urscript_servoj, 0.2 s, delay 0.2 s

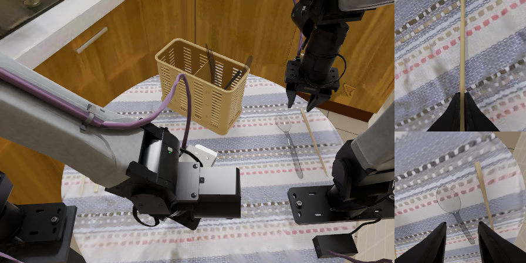R joints 6 88 51 -58 -2 25, 221 -280 75, -8 3 -100, -32 -95 0, 36. L joints -96 103 58 -40 -21 -65, 26 -8 46, 35 -12 -93, -50 -86 -8, 4. Camera -191 -21 553, 59 -4 -80, -7 -100 0
servoj([0.1102, 1.5294, 0.8895, -1.0084, -0.0371, 0.4338]) # right
rq_move(154) # right
servoj([-1.6792, 1.7964, 1.0048, -0.6917, -0.3723, -1.1259]) # left
rq_move(244) # left

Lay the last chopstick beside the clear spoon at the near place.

servoj([0.4279, 1.2576, 0.7941, -1.1208, -0.1678, 1.4953]) # right
rq_move(152) # right
servoj([-1.3962, 1.6905, 0.9450, -0.3365, -0.1204, -0.2134]) # left
rq_move(255) # left
